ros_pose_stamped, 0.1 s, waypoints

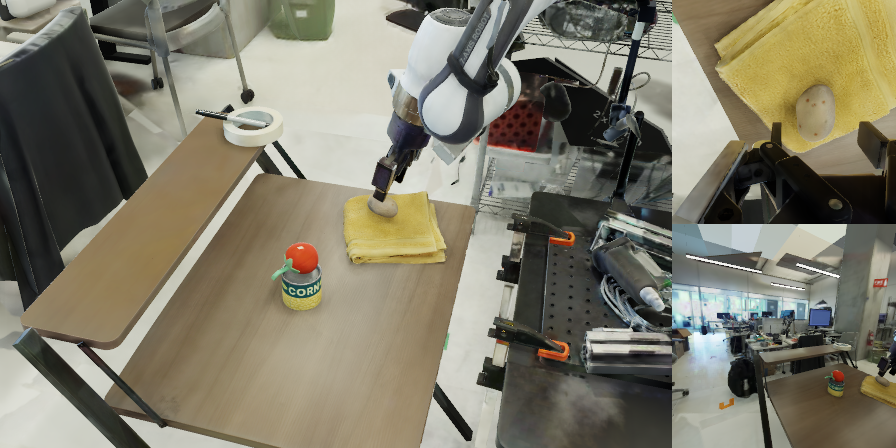R 591 -167 85, 26 -5 -97, 20 98 0, 67. Camera 326 907 812, 26 -76 -59, -95 -32 0
pose: {position: {x: 0.5913, y: -0.1669, z: 0.0854}, orientation: {x: 0.099, y: 0.986, z: -0.012, w: 0.131}}
gripper: {position: 0.0672}

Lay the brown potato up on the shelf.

pose: {position: {x: 0.6022, y: -0.1663, z: 0.0479}, orientation: {x: 0.118, y: 0.983, z: -0.014, w: 0.137}}
gripper: {position: 0.0669}
